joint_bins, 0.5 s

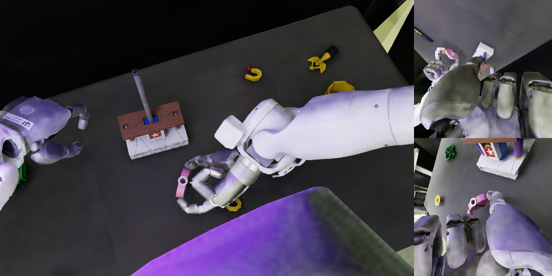R joints 88 -37 -34 88 122 -37 -29, 392 -6 64, 52 70 -50, 82 -57 6, 57, tips -36 -62 204, -33 -130 202, -14 -76 99, 6 -79 90, 22 -88 79. L joints 87 -52 -10 86 -103 10 8, 525 150 145, 7 -21 -98, 91 -40 15, 24, tips -43 80 195, -40 110 195, -18 73 100, 1 74 93, 22 80 85. Camera 187 29 789, 35 -14 -93, -37 -93 0

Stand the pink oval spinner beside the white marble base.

112 126 145 124 128 123 134 39 128 128 128 128 128 128 128 128 128 128 128 128 128 128 128 128 128 128 128 128 128 128 67 128 128 128 128 128 128 128 128 128 128 128 128 128 128 128
